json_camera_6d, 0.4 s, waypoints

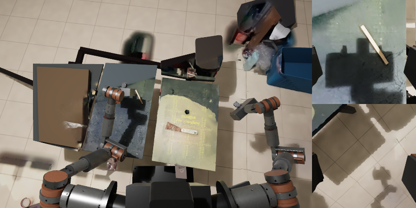R 499 36 1279, 1 6 100, 76 -65 3, 72. L -177 -78 1311, 25 -5 97, 96 9 -25, 72. Camera 1346, -1 -32 -95
{"right": {"position": [0.499, 0.036, 1.279], "rotation": [-0.649, -0.759, 0.049, 0.761, -0.649, 0.032], "gripper": 0.072}, "left": {"position": [-0.177, -0.078, 1.311], "rotation": [0.070, -0.995, -0.069, 0.965, 0.085, -0.249], "gripper": 0.072}}

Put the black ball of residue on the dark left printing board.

{"right": {"position": [0.499, 0.036, 1.279], "rotation": [-0.649, -0.759, 0.049, 0.761, -0.648, 0.032], "gripper": 0.072}, "left": {"position": [0.071, -0.057, 1.302], "rotation": [0.617, -0.725, -0.307, 0.627, 0.688, -0.365], "gripper": 0.072}}
